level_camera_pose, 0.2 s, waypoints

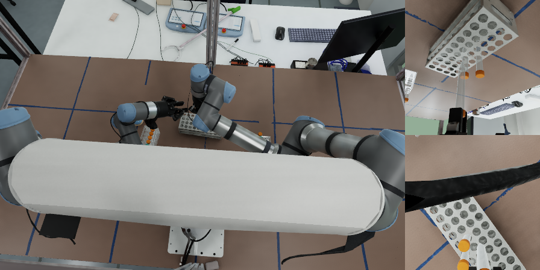R -8 1170 670, 0 100 0, -72 0 -70, 21. L -90 1122 663, 72 55 42, -51 0 86, 36. Camera 1394, 0 91 42, 100 0 0
R498792417500600500428500430021 L477781416572555542449500586036

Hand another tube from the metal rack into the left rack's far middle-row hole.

R494786418501600500457501410000
